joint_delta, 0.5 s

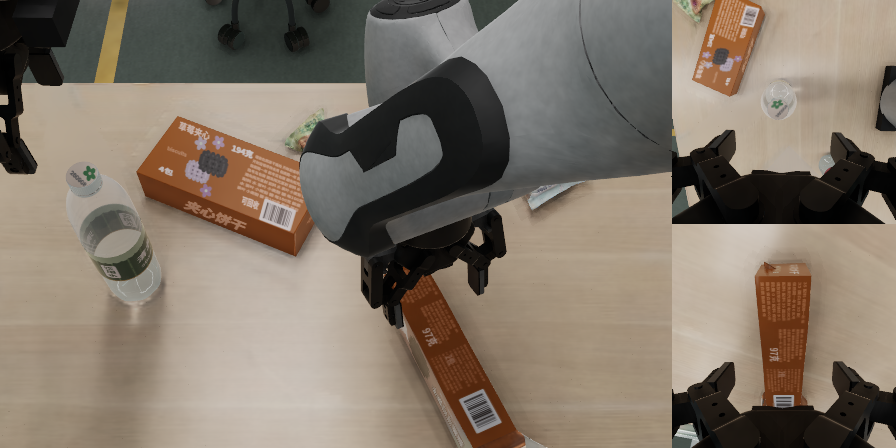R joints 0 -2 28 -155 2 133 -46, 280 -104 99, -31 -15 -94, 45 -89 -1, 85. L joints 0 -40 1 -153 -1 112 45, 328 247 314, -3 -3 -100, -100 -1 3, 85. Camera -45 -18 817, 50 3 -87, 5 -100 0

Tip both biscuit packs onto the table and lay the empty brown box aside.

R497606484466411626570500
